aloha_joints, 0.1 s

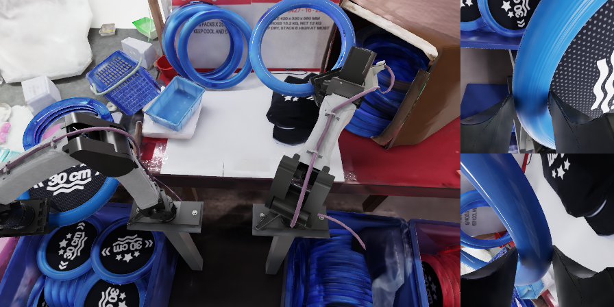R joints -26 61 60 -38 -20 54, 305 -243 259, 80 0 -60, -56 -34 -75, 37. L joints 116 91 76 -69 18 16, -78 453 151, 23 23 -94, 96 12 26, 37. Camera -313 -55 872, 53 6 -84, 5 -100 -4
[2.020, 1.588, 1.335, -1.202, 0.312, 0.278, 0.43, -0.451, 1.067, 1.046, -0.670, -0.357, 0.940, 0.42]

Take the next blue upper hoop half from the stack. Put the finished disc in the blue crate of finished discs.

[2.096, 1.690, 1.385, -1.172, 0.339, 0.313, 0.00, -0.430, 1.059, 1.038, -0.630, -0.403, 0.827, 0.00]
